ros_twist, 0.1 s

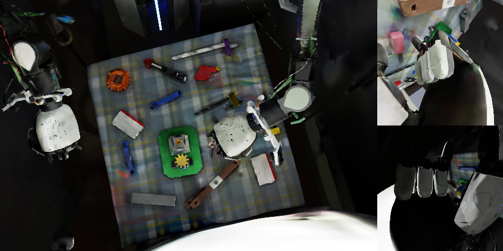R 424 -334 130, -9 -1 -100, -98 -16 9, 47, tips 38 112 73, 40 40 79, 22 77 8, 37 76 -6, 51 75 -20. L 521 103 30, -37 -13 -92, 33 -94 0, 43, tips 45 -103 69, 42 -34 71, 27 -70 9, 41 -69 -5, 55 -66 -17. Camera 666 -52 1104, -19 5 -98, 23 97 0

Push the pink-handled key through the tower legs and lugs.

right_twist: {linear: {x: 0.000, y: 0.000, z: 0.000}, angular: {x: 0.00, y: 0.00, z: 0.00}}
right_gripper: {position: 0.052}
right_thumb: {thumb_x: 0.000, thumb_y: 0.000, thumb_z: 0.000}
right_index: {index_x: 0.000, index_y: 0.000, index_z: 0.000}
right_middle: {middle_x: 0.000, middle_y: 0.000, middle_z: 0.000}
right_ring: {ring_x: 0.000, ring_y: 0.000, ring_z: 0.000}
right_little: {little_x: 0.000, little_y: 0.000, little_z: 0.000}
left_twist: {linear: {x: 0.003, y: 0.002, z: -0.020}, angular: {x: 0.00, y: 0.00, z: 0.00}}
left_gripper: {position: 0.040}
left_thumb: {thumb_x: 0.000, thumb_y: 0.000, thumb_z: 0.000}
left_index: {index_x: 0.000, index_y: 0.000, index_z: 0.000}
left_middle: {middle_x: 0.000, middle_y: 0.000, middle_z: 0.000}
left_ring: {ring_x: 0.000, ring_y: 0.000, ring_z: 0.000}
left_little: {little_x: 0.000, little_y: 0.000, little_z: 0.000}
